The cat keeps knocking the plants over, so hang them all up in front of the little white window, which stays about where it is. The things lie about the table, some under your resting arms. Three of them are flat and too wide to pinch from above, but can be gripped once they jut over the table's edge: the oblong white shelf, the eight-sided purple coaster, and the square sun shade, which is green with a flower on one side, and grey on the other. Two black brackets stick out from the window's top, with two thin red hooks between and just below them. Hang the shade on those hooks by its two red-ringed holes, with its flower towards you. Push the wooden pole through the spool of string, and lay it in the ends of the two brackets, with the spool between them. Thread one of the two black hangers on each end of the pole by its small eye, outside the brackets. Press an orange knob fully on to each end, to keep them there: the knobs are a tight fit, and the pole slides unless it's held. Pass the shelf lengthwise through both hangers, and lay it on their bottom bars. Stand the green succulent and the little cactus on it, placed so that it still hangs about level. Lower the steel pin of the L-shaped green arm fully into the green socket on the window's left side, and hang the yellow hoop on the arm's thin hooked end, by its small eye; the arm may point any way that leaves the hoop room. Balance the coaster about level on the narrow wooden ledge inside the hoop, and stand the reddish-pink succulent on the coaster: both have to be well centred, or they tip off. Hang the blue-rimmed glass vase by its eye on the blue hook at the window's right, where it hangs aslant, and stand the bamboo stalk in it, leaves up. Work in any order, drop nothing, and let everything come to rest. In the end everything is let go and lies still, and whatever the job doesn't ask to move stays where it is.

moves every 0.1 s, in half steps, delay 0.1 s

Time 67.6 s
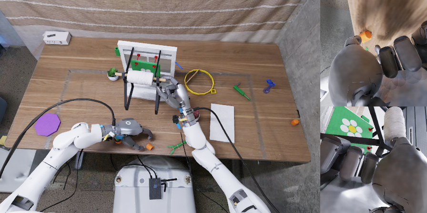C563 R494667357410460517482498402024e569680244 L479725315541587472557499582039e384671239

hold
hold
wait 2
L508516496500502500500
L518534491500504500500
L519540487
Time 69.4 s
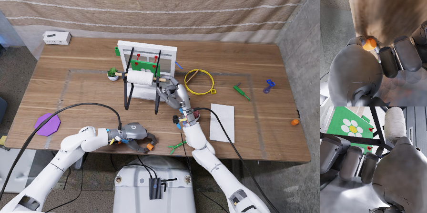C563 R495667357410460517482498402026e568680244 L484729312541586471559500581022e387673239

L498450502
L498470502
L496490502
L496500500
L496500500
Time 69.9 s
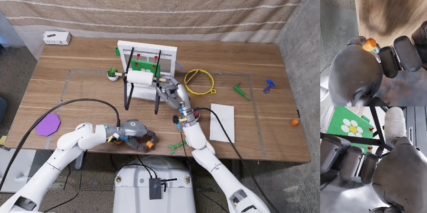C563 R495667357410460517482498402026e570679244 L484722312541587471559499581022e384671238

hold
L496500502
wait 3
R522500497 L477474513498492498490
R544502492 L453448524498484496490
R570508489504500494500 L432428537498478496490
R581512486506496490500 L422422540496476494490
R604530487511494473500 L416422546498474496490
R614544487518490457500 L414426548498474498490
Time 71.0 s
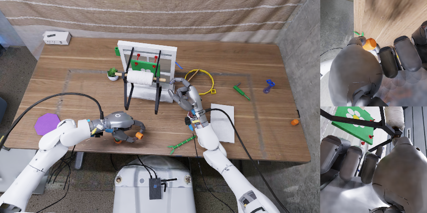C563 R511670353407466512486503401026e578675244 L469705321551583476543500590022e377665233

R626548492518492447505 L412428550498474500490
R626546496515496443505 L409432556498474504490
R626544494513498439505 L411440566498476508490
R624544492511498437500 L413444572500478510490
R626542494509500436500 L430446587503484514490
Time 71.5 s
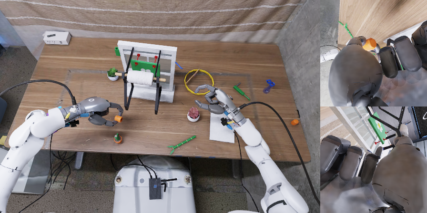C563 R540683350401515504499519402031e591663249 L449690335552584484524504597022e371658234

R624542494509500436500 L443448601503488516490
R624538494509502436500e532454505 L475430601505492512490
R626536496507504436500e530456497 L496418594506494506490
R628530498509506438505 L514404581508494500490e500470582
R628528496509506438505 L517398573506494496490e504468576
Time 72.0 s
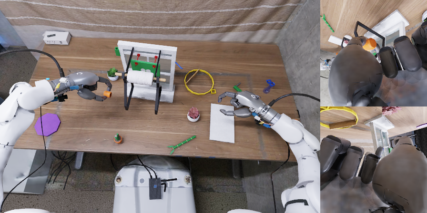C563 R569697346426567505513521403034e600650248 L442673357547588490515503599022e370652250

R624528496509506438505 L515412557504496496490
R620530494509506436500 L512428545502496496490
R616530493507506438500 L507460524
R612534489505506440500e523454445 L504484510
R612538487503506440500e517462445
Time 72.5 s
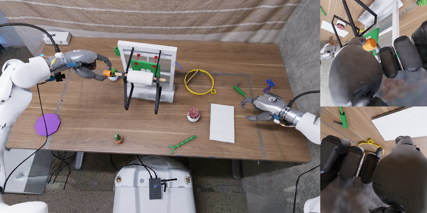C563 R601707345474596512518517403038e606641239 L445659365549587493513501599022e371648260

R609544483501506440500
R607544485501508442505
R608540487501510444505
R606542487500514448500
R605544485498516450500e493524474
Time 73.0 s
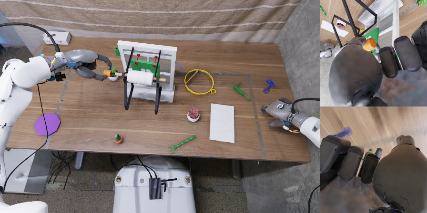C563 R631719342527596512515508401042e608637229 L445659365550587493513501599022e371648261

R604544487496518454500e491528488
R602540493496520460500
R584532496497516468500
R566530495495516476500
R534518498497510488500
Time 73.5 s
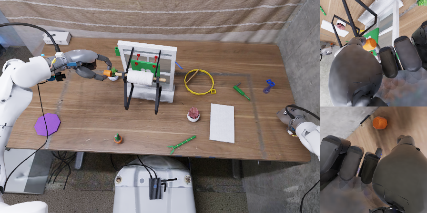C563 R656728339558581501501500400042e606642227 L445659365550587493513501599022e371648261

R508506504
hold
hold
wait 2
R518502507500516500500
R535504512500534500500
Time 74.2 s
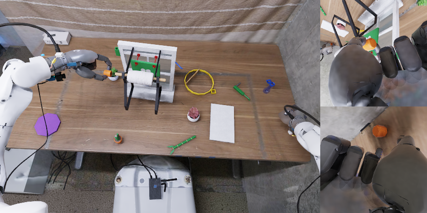C563 R658729339559580497495500400042e605644230 L445659365550587493513501599022e371648261

R535504518502534500500
R527502521502528502500
R529502517502516500500
R531502515502508500500
R518504507500502500485
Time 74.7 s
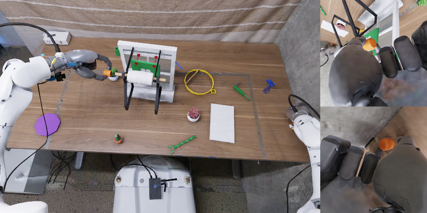C563 R667730342558580486475501403042e603648237 L445659365550587493513501599022e371648261

R502506506500500500485
R494506504500500500466
R496504500500500502474
R498502500500500502481
R498502500500500500481
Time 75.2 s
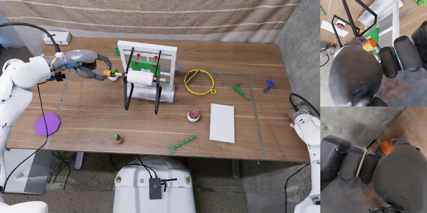C563 R667731343558581486475501403021e603648239 L445659365550587493513501599022e371648261

R498502500498500500481
R498482498
R498460498
R502444502
R502444504
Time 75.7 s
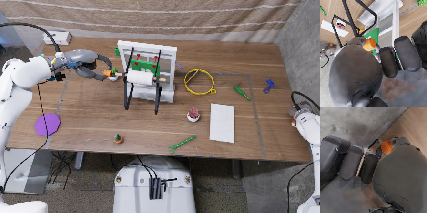C563 R667725342557581485474500403021e604647238 L445659365550587493513501599022e371648261

R500468502
R498488500
hold
hold
hold
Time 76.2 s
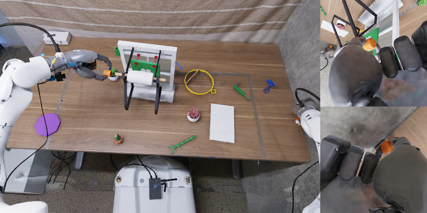C563 R667721342558580485474500403021e605644236 L445659365550587493513501599022e371648261

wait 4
R464486506507496520490
R430474509514492537490
R410454512518492545490
R400450509518492549490
R394450509516492549490
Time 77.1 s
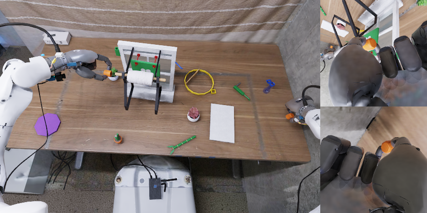C563 R648715345529596497480503402021e605644233 L445659365550587493513501599022e371648261

R396452507512492547490
R394452509512494543490
R394454509510496542490
R388454507508496538490e493514482
R388454507508496534490e491516480
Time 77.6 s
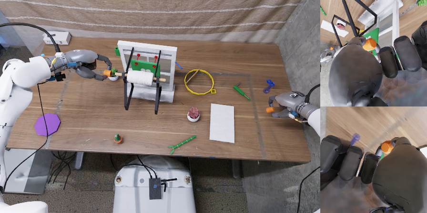C563 R619702347489599508483506402021e604648229 L445659365550587493513501599022e371648261

R388456505505496532490
R386458505503498532490
R386454507503500528490
R384454507503500526490
R382452507503498524490
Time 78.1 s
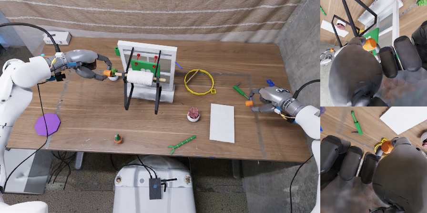C563 R590691349462592511482504402021e600653225 L445659365550587493513501599022e371648261

R380454508503498524490
R378456506503500522490
R378458506501500522490
R374456506501498522490
R374454508503498520490
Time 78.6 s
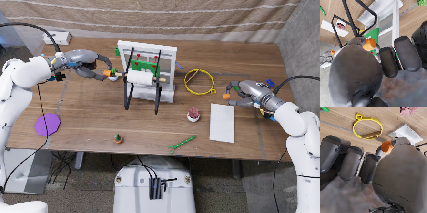C563 R561679351445582513481502402021e595660223 L445659365550587493513501599022e371648261

R374454508503498520490
R374452508503498520490e487518517
R374454510505498522490e487518523
R372456508505496522490
R374458508505494522490
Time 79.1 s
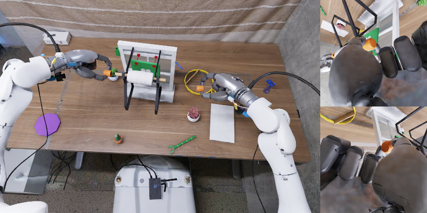C563 R532668353431571515481502402021e591665228 L445659365550587493513501599022e371648261

R374456510505494522490
R394464509505494518490
R412470506505494514490
R454484504502498508490
R482494503
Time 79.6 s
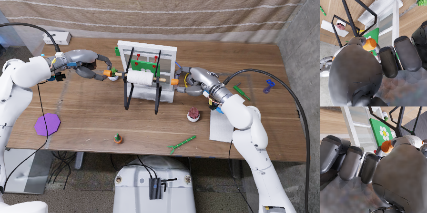C563 R509660355421560514485503401021e586670235 L445659365550587493513501599022e371648261

hold
hold
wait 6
R494500500 L506500498
R490498500498502498490 L512498497
R490498498 L512498497
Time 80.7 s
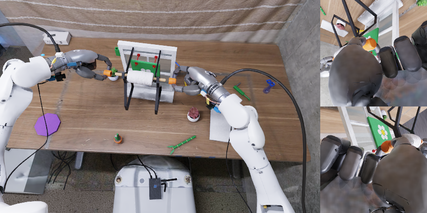C563 R509660356422560515483502401021e585671236 L445659365550586493512501599022e371649261

R488496497 L512496497502498498490
R488498497 L514496497
R490496496 L512498495
R494496498 L506498498
hold
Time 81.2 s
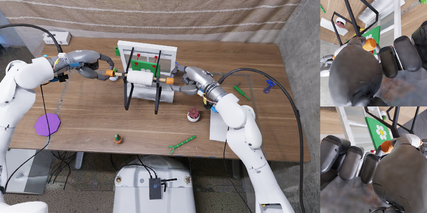C563 R507660356422561514483502401021e584671237 L447659365550586494511501599022e371649261

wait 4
R496500498498502500490 L504502500
R492500500498504500490 L508502500498498500490
R488500501 L510500500
R486498501 L512498497
R488498501 L510498498
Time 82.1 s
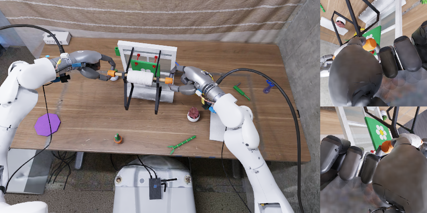C563 R505660356422561515481501402021e584671238 L449659365551586494510501599022e372649261

R486500501 L510498498
R486502501 L512500497
R484502501 L516500497
R490502500 L518502495
R494502498 L520502493
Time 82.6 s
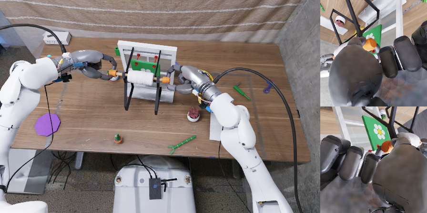C563 R503659356422561516481502402021e583672239 L450658365550586495509501600022e372650262

R496504496 L524504491
R494504496 L528504491
R494504494 L526506489
R492506492 L523506487498506498490
R492506492 L521506487498506498490
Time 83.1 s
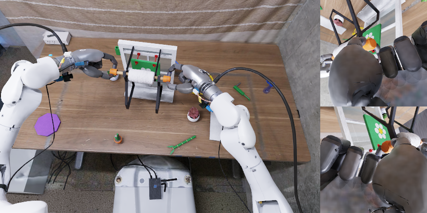C563 R504659357423561517480502402021e583672240 L451658366550587496508501600022e372650262

R490506492 L521508487498506498490
R490506492 L521508487498506498490
R492506492 L516508489
R494504496 L506504496
R494504496 L506504496
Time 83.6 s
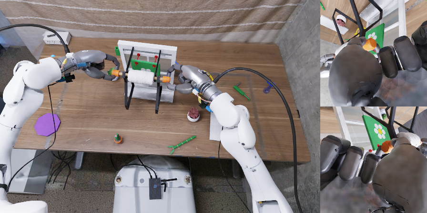C563 R503659357422561516481502402021e583672240 L453658365550586494510501600022e373650263

R494504494 L506504496
R494504496 L506504496
R494504496 L506504496
R494504496 L506504496
R494504496 L506504496
R494504496 L506504496
R494504496 L506504496
R494504496 L506504496
R496504496498498502514 L504504496500502500514
R500504496 L500502496
R502504496498498502522 L496502498500502500521
R508504502498500500512 L490500502500500500511
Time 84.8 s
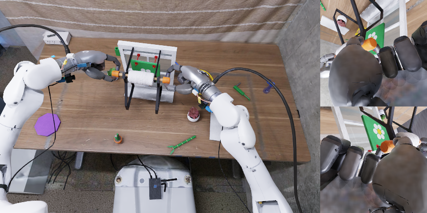C563 R503659356422560515482501402034e583672240 L454659364550586494511501599035e373650262

R506502502498502500506 L490500502498498500505
R504500502 L494498502
L496498500
hold
hold
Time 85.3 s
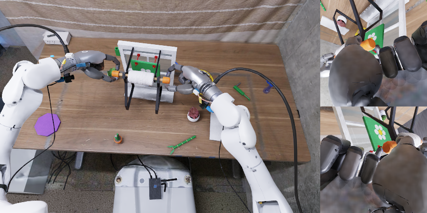C563 R504660356422561515481500402039e584671238 L453659364550586493510502599039e372649263

hold
R520514495 L498476500
R538526492 L498454500
R564550495500500498500 L495430512508496506500
R578560496500498496500 L491420522513490511500
R598576501498496492511 L476434543525480529511
R608582507497494488511 L463452558536472542511
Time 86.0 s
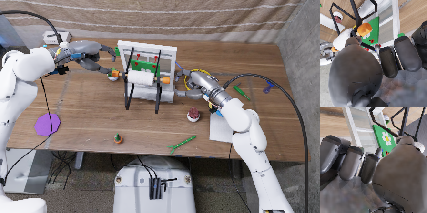C563 R517670355423562513485502401045e587670231 L448645370541591505501494600044e371644266

R615588511495496488514 L448494546538482550515
R613588511493496488509 L437532533537492556511
R611588511491496488512 L431582523531508557513
R611584513491496488509 L439612513526522553509
R609582515491496488512 L443634513522530553511
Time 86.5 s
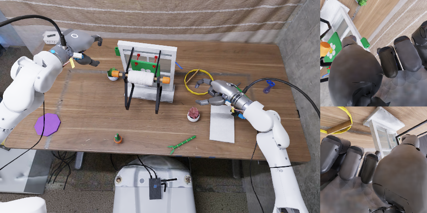C563 R543690357429570506491499400064e592664232 L433652381498591541510459591064e366636262

R607584513489496486508 L451642512520534551507
R607584511489496484510e521468555 L467648516518538549509
R607582511489494482507 L475650519518538549506e512540495
R607582509489494478500 L489646525518538549505e523556511
R605578509489492476500 L501640530516540549500
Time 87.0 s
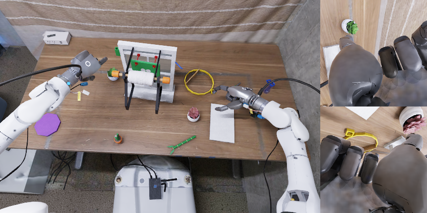C563 R569711359441580496496492400077e596657245 L425683388476571566559456568076e365639256

R586560508491494480500 L514632535516538551500
R570544509493496484500 L520624541518536551500
R536520508496498492500 L532618545516536551500
R512504505 L534614546514532553500
L532588543512526545500
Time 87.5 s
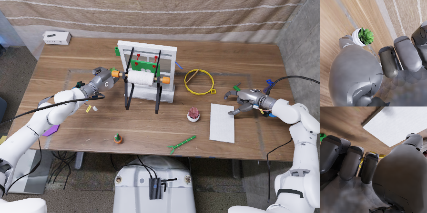C563 R583721360451586490498487401077e596652258 L430712398472543586592486537077e374650266

L530570535510520536500
L515536521505510518500
L506516506
hold
hold
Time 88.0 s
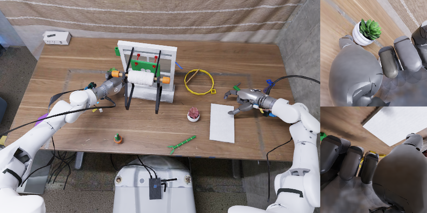C563 R583721360451586489498487401077e596652257 L433721403474536590596499528077e381654273

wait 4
R500506502501496480500
R500512502500494460500
R494508502502490450500
R492512500502490448500
R490512500500490454500
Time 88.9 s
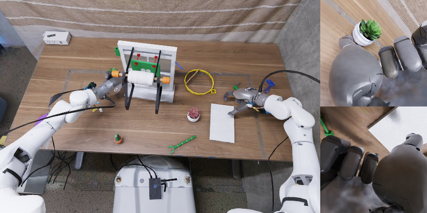C563 R584725360482597487498486401077e598653251 L433721403474536590596499528077e382654273

R490510500500492460500
R492518498501494476500
R490528492502496492500
R496528490
R497520488
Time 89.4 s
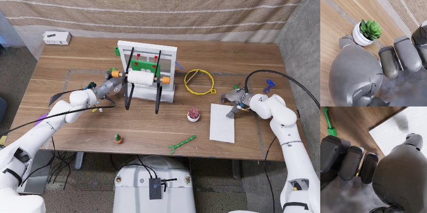C563 R583730359500599487500487401077e598654248 L433721403474536590596499528077e382654273

R497508484
R497502478
R496498460
R493498444
R491500434
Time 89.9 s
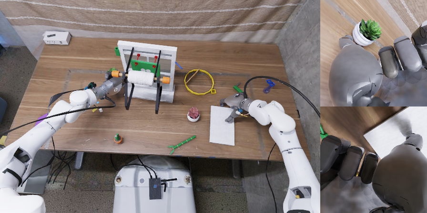C563 R582731352500599487500487401077e600653240 L433721403474536590596499528077e382654273

R491500430
R491500430
R491500430e515476437
R491500434e511476439
R493500434
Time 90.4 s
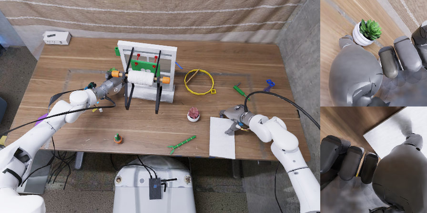C563 R579731335500599487500487401077e602650226 L433721403474536590596499528077e382654273

R494500450
R496498464
R499484486
R502468502
R502446506
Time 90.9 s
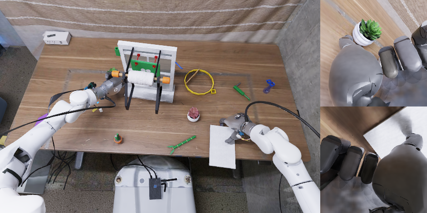C563 R578729328500599486500486401077e603648217 L433721403474536590596499528077e382654273

R502436500
R500456500
R500482502
hold
hold
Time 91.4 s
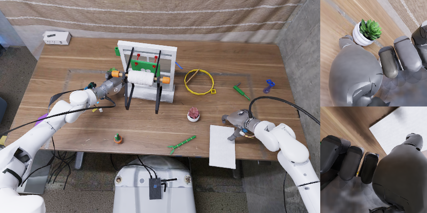C563 R578722328500599487500487401077e604646216 L433721403474536590596499528077e382654273

R500496502
R500496502
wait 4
R518492467509510514500
R537482434517520529500
R557482397520530545493
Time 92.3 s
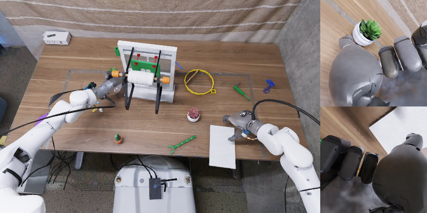C563 R579719323489599494496493400077e600647207 L433721403474536590596499528077e382654273

R565480385520532553493
R564486379517534559491
R557488381513532561495
R543496388507530564493
R533502396503528566495
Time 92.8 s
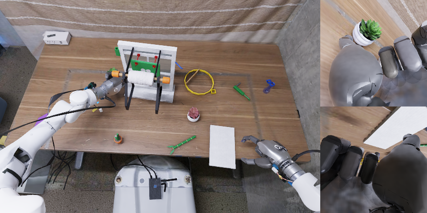C563 R590712296441578518471500404063e589648184 L433721403474536590596499528077e382654273

R518512405497526566493
R504520408491522566495
R488526416485520567493
R481532425479520565495
R467538435475520565493
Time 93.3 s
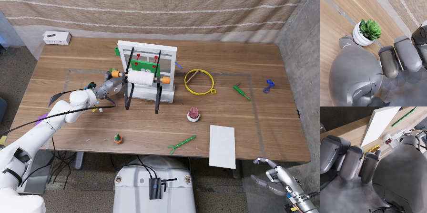C563 R592711278412533533458473413050e587647180 L433721403474536590596499528077e382654273

R461536446473522563500
R454536460469524562494
R453532470467526560500
R449530482467530558494
R449530490465532556495
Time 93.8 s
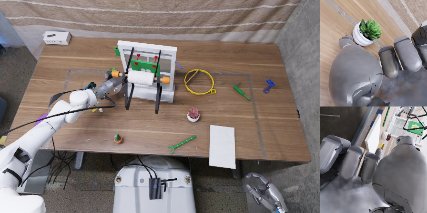C563 R585718271415496552464432436037e583642173 L433721403474536590596499528077e382654273

R448532498464536552500
R448532506462538548500
R447532516462540546500
R447530522462542544500
R447530530464544540500
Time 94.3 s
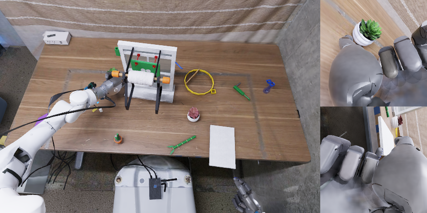C563 R576728274445488582482405474034e579634165 L433721403474536590596499528077e382654273

R448530536464546536500
R456522538471540527500
R462514536479530521500
R477504523490516510500
R487498513498504504500
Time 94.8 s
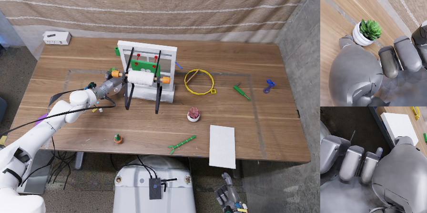C563 R568734281474501596499400501034e574635162 L433721403474536590596499528077e382654273

hold
hold
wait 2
R487500519
R472500537
R468496546
